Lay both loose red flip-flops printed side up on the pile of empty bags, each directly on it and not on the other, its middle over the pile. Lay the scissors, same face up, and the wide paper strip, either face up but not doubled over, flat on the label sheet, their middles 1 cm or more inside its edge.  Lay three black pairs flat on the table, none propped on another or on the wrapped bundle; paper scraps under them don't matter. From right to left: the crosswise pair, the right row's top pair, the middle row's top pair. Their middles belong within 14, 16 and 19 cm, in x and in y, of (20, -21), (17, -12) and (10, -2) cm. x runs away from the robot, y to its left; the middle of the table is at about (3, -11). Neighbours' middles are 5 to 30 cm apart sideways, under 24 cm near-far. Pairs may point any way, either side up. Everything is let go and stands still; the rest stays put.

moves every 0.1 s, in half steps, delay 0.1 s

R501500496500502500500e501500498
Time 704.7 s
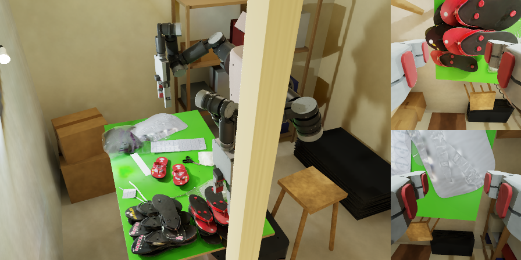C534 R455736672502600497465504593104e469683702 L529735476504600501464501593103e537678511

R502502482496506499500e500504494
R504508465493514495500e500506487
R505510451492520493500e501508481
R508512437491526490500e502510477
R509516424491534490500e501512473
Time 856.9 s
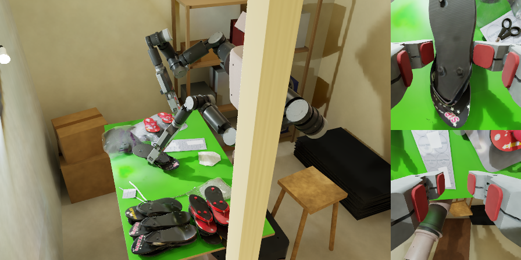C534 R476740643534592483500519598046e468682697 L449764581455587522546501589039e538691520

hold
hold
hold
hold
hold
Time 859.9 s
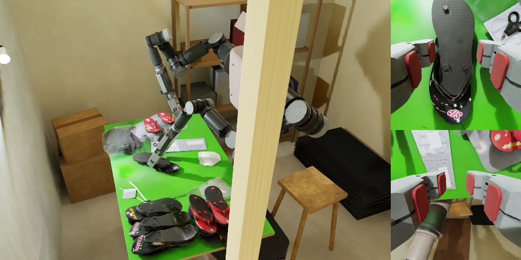C534 R476740643534592482500519598048e468682697 L449770581456587522546501589082e540695522

hold
hold
hold
hold
hold
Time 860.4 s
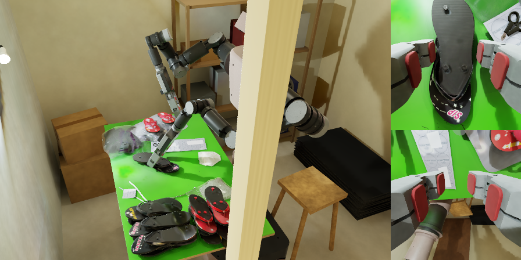C534 R476740643534592482500519598045e468682697 L449770581456587522546501589082e540695522

hold
hold
hold
hold
hold
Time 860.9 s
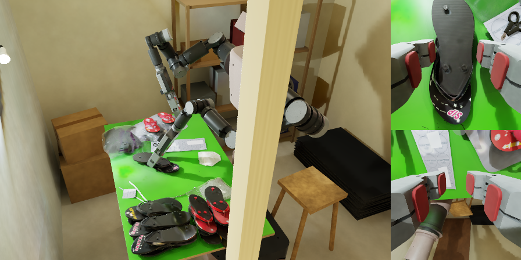C534 R476740643534592482500519598046e468682697 L449770581456587522546501589082e540695522

hold
hold
hold
hold
hold
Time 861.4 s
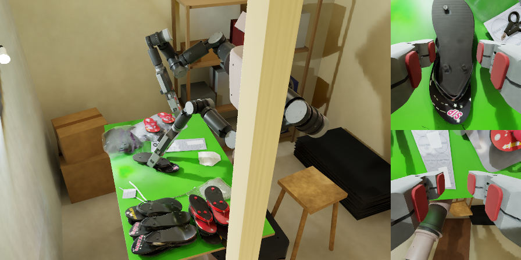C534 R476740643534592482500519598047e468682697 L449770581456587522546501589082e540695522

hold
hold
hold
hold
hold
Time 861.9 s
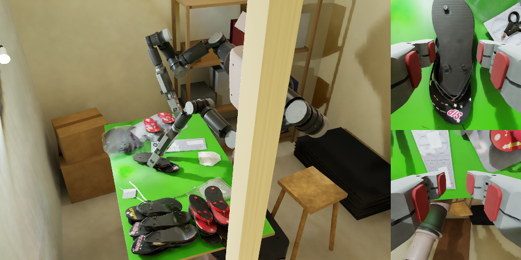C534 R476740643534592482500519598046e468682697 L449770581456587522546501589082e540695522

hold
hold
hold
hold
hold
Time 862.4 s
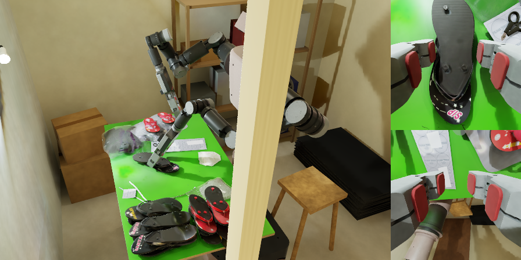C534 R476740643534592482500519598047e468682697 L449770581456587522546501589082e540695522

hold
hold
hold
L503488499
L503476499
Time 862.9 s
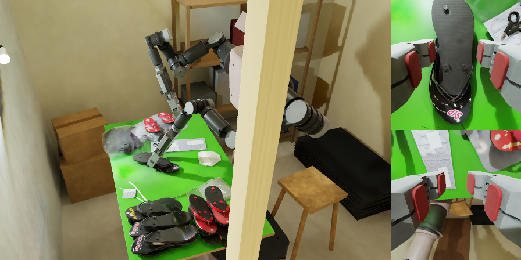C534 R476740643534592482500519598044e468682697 L449769580456587522546501589082e540695522

L500472500
L501480498
L503478499
L503474499
L500470500
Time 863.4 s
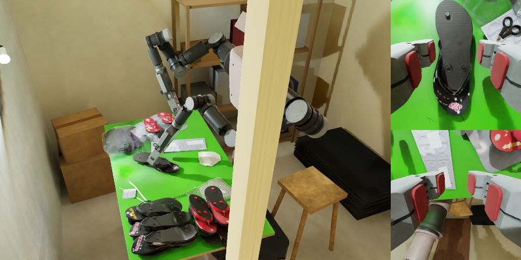C534 R476740643534592482500519598048e468682697 L449763580456587522546501589082e539693521

L500478500
L502478501
L503474499
L501472498
L500478500
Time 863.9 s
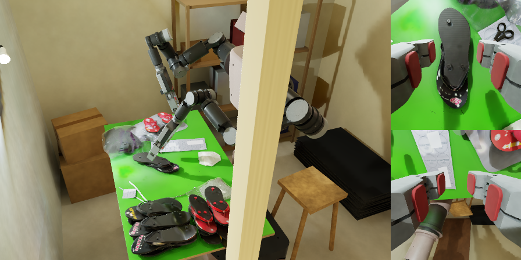C534 R476740643534592482500519598043e468682697 L450756579456587522546501589082e538691522

L500490500
hold
hold
hold
hold
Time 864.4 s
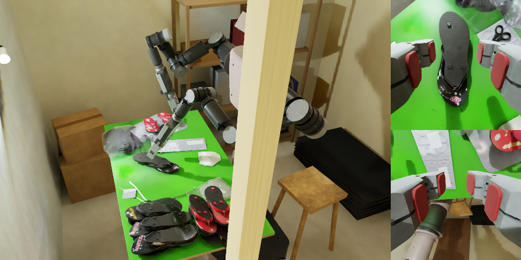C534 R476740643534592482500519598048e468682697 L450755580456587522546501589082e538690522

hold
hold
hold
hold
hold
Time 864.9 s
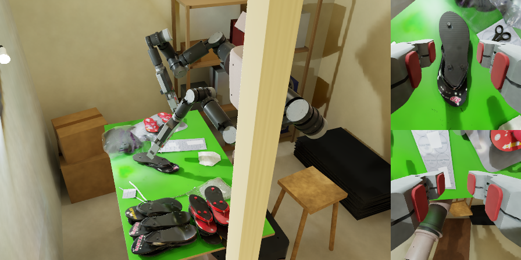C534 R476740643534592482500519598044e468682697 L450755580456587522546501589082e538690522

hold
hold
hold
hold
hold
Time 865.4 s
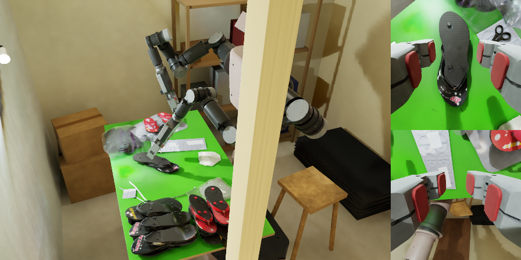C534 R476740643534592482500519598048e468682697 L450755580456587522546501589082e538690522

hold
hold
hold
hold
hold
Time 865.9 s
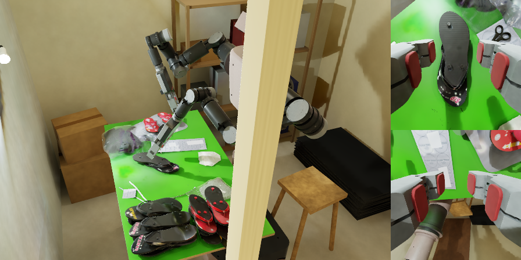C534 R476740643534592482500519598045e468682697 L450755580456587522546501589082e538690522

hold
hold
hold
hold
hold
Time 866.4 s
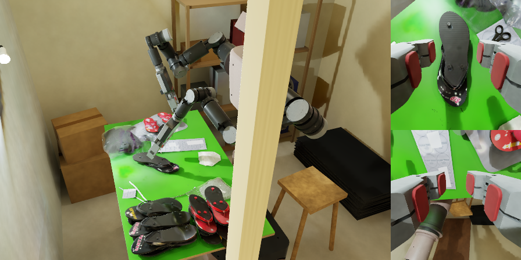C534 R476740643534592482500519598046e468682697 L450755580456587522546501589082e538690522

hold
hold
hold
hold
hold
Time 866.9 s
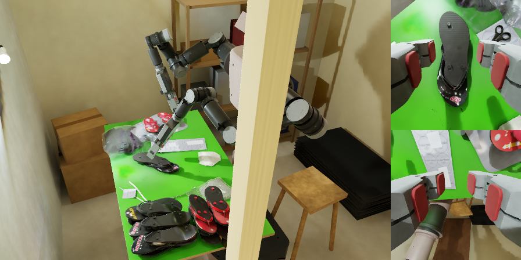C534 R476740643534592482500519598047e468682697 L450755580456587522546501589082e538690522

hold
hold
hold
hold
hold
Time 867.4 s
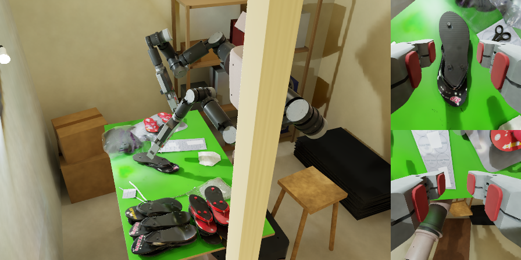C534 R476740643534592482500519598043e468682697 L450755580456587522546501589082e538690522

hold
hold
hold
hold
hold
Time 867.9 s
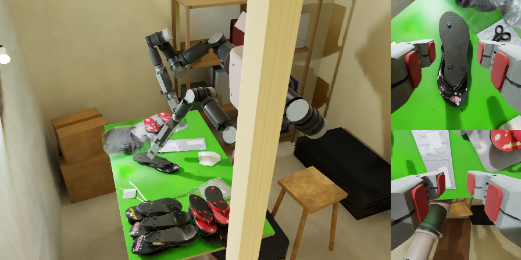C534 R476740643534592482500519598048e468682697 L450755580456587522546501589082e538690522

hold
hold
hold
hold
hold
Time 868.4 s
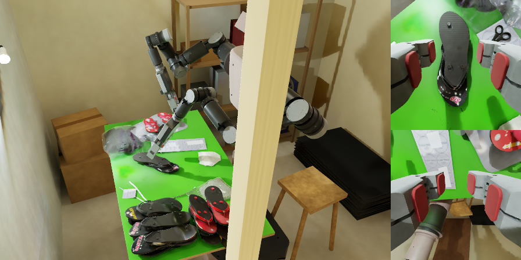C534 R476740643534592482500519598043e468682697 L450755580456587522546501589082e538690522

hold
hold
hold
hold
hold
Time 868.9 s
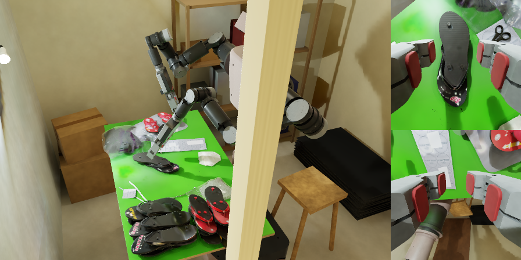C534 R476740643534592482500519598048e468682697 L450755580456587522546501589082e538690521

hold
L495500466500492500500e502508490
L489500374499468496500e506520466
L491502262497440490500e511532440
L513498185498422489500e517538423
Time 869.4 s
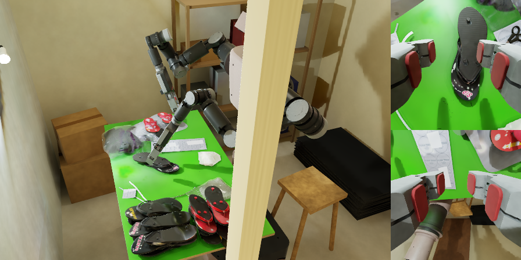C534 R476740643534592482500519598045e468682697 L449754554455589511524501597082e539693515

L549494164500416489500e525538420
L574494212501422492500e525530431
L562496318500448494500e518516456
L527498433501482498500e506504483
L504498489
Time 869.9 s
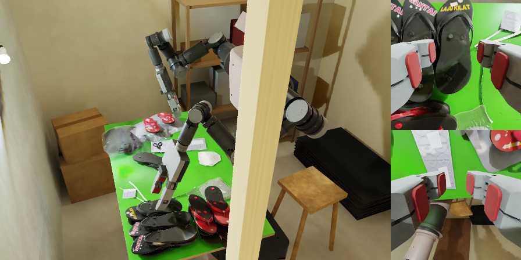C534 R476740643534592482500519598047e468682697 L461753494462592487470501596082e544700501

hold
hold
hold
hold
hold
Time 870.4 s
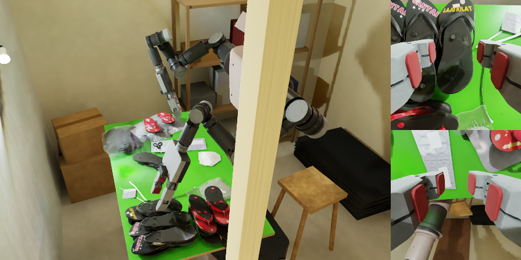C534 R476740643534592482500519598047e468682697 L461753494462591487471501596082e544700500

hold
hold
hold
hold
hold
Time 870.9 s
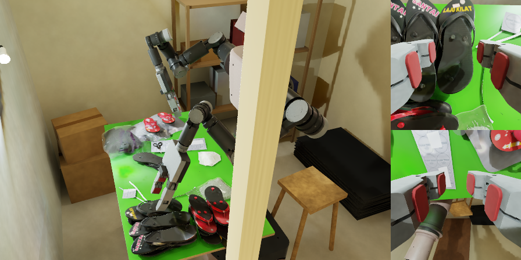C534 R476740643534592482500519598044e468682697 L461753494462591487471501596082e544700500

hold
hold
hold
hold
hold
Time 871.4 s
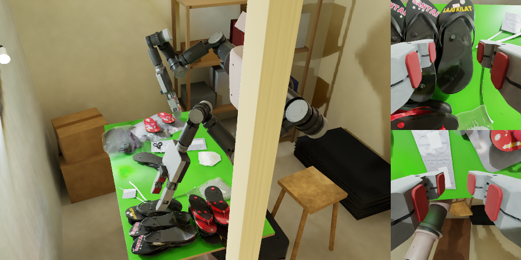C534 R476740643534592482500519598048e468682697 L461753494462591487471501596082e544700500

L491508501500504500500
L482518502498510499500
L490512498498506499500
L501516498
L502524501
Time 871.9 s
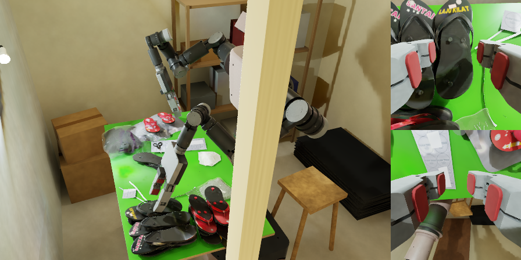C534 R476740643534592482500519598043e468682697 L459756495461591488475502597082e545701500

L504522501
L504520501
L503524499
L503522499
L500510500500500500460
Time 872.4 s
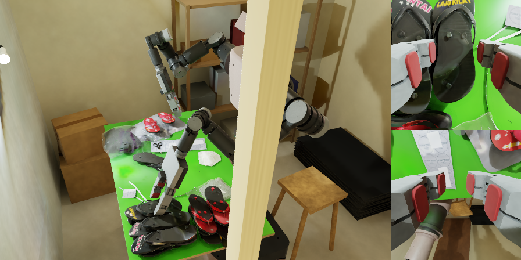C534 R476740643534592482500519598048e468682697 L459761495460591488475502597082e546704500

L498502499500500500460
L494500498500500500460
L492500497500500500460
L492498497500500500460
L494496498500500500460
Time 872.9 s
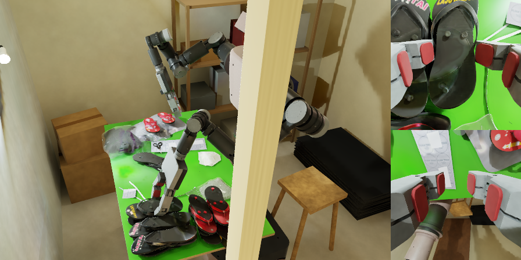C534 R476740643534592482500519598044e468682697 L458762495461592489475501597051e546703499

L496486499
L499474497
L499470497
L498480499
L497480501
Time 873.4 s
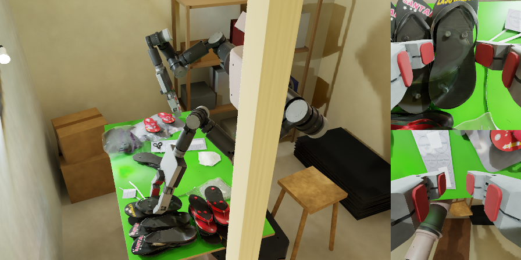C534 R476740643534592482500519598047e468682697 L458757494461591488475502597051e544700499

L498476499
L496470501
L498480499
L498492499
hold
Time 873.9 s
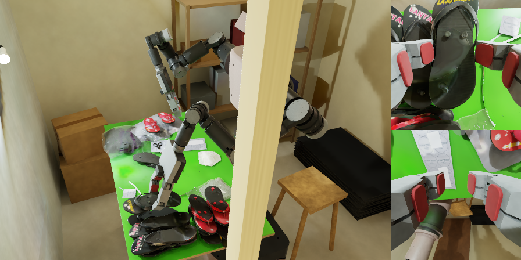C534 R476740643534592482500519598046e468682697 L457752494461591488475502597051e543697499

hold
hold
hold
hold
hold
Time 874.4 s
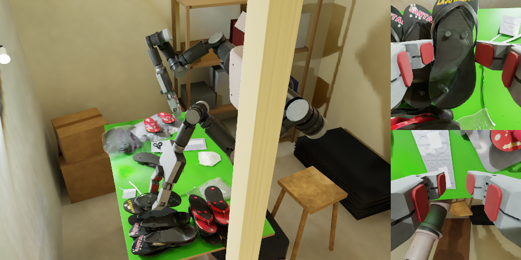C534 R476740643534592482500519598045e468682697 L457752494461591488475502597051e543697499

hold
hold
hold
hold
hold
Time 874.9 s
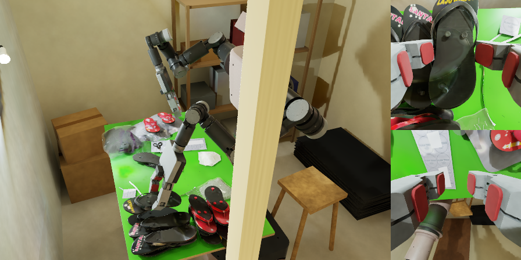C534 R476740643534592482500519598047e468682697 L457752494461591488475502597051e543697499

hold
hold
hold
hold
hold
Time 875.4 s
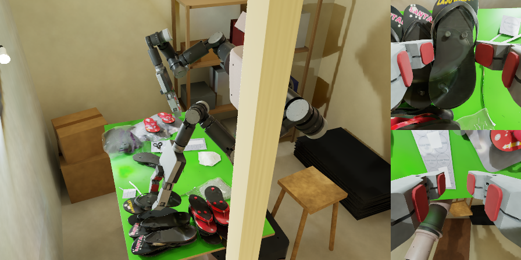C534 R476740643534592482500519598043e468682697 L457752494461591488475502597051e543697499

hold
hold
hold
hold
hold
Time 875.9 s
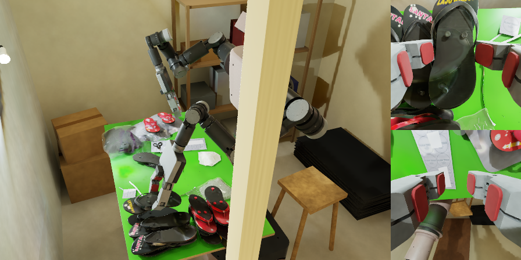C534 R476740643534592482500519598048e468682697 L457752494461591488475502597051e543697499

hold
hold
hold
hold
hold
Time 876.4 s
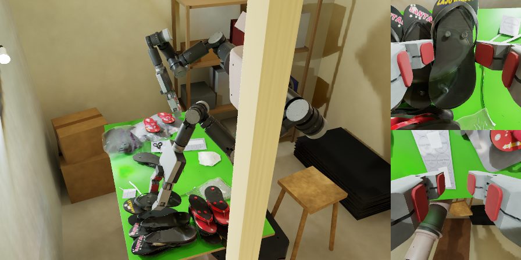C534 R476740643534592482500519598043e468682697 L457752494461591488475502597051e543697499

hold
hold
hold
hold
hold
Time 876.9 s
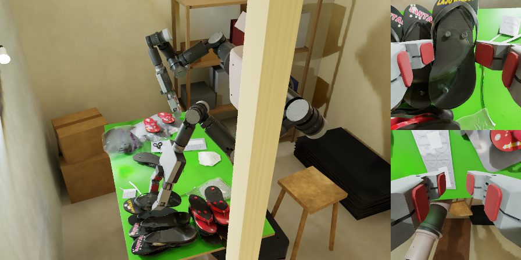C534 R476740643534592482500519598048e468682697 L457752494461591488475502597051e543697499

hold
hold
hold
hold
hold
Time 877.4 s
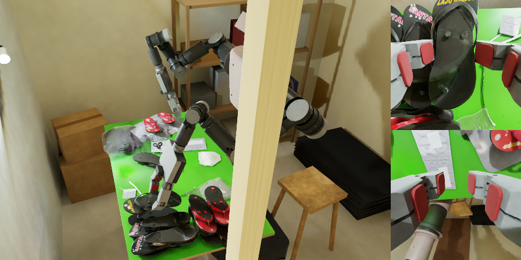C534 R476740643534592482500519598044e468682697 L457752494461591488475502597051e543697499

hold
hold
hold
hold
hold
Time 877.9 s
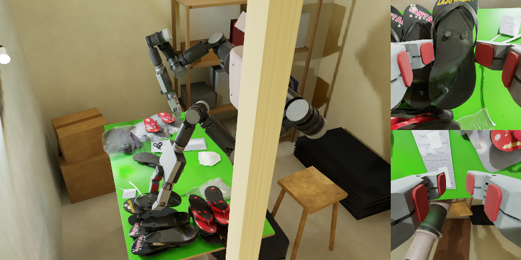C534 R476740643534592482500519598047e468682697 L457752494461591488475502597051e543697499

hold
hold
hold
hold
hold
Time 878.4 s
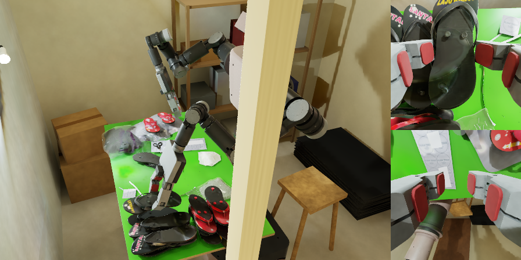C534 R476740643534592482500519598046e468682697 L457752494461591488475502597051e543697499

hold
hold
hold
hold
hold
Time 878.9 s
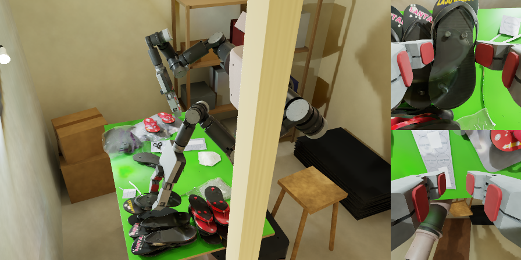C534 R476740643534592482500519598045e468682697 L457752494461591488475502597051e543697499

hold
hold
hold
hold
hold
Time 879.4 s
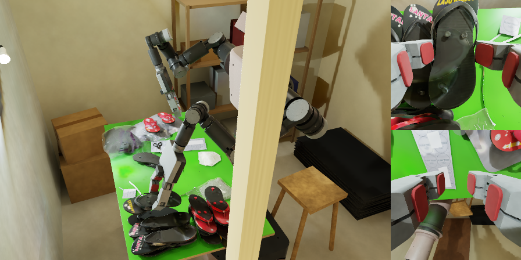C534 R476740643534592482500519598047e468682697 L457752494461591488475502597051e543697499

hold
L488504526500506500490e498498506
L465514589499526502490e494496517
L447528662498546506490e490494528
L451540708500556506490e488494538
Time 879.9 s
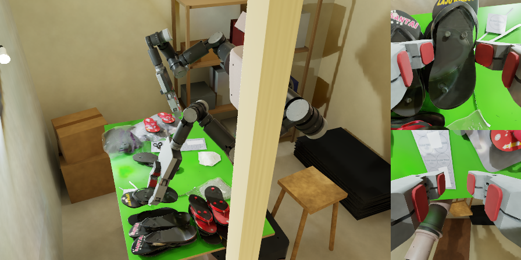C534 R476740643534592482500519598043e468682697 L450755512457590495493502600051e541696502

L472546716501556504490e489490543
L492540685501546503490e491490537
L502528616499528502490e493492525
L503512544500512500490e498498510
L501504509
